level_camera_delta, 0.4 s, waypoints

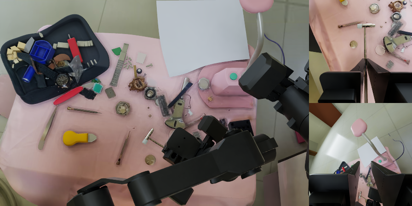R 199 610 249, -22 58 79, 79 58 -20, 22. L 55 850 145, -41 88 24, 54 2 84, 3. Camera 917, 0 95 30, 100 0 0

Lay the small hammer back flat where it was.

R500500500500500500501 L496548499500500501497
